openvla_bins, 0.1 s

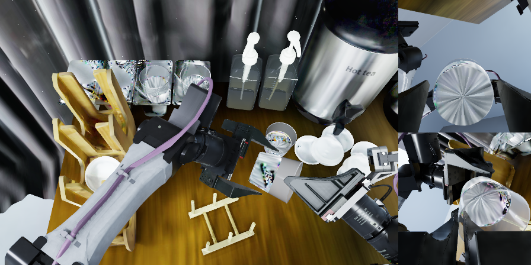R 169 85 549, -68 -67 30, 30 11 95, 5. L 123 73 606, 78 30 55, 36 -93 -1, 87. Camera 812, 0 -51 -86

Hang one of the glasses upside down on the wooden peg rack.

128 128 128 128 128 128 0 128 128 128 128 128 129 138
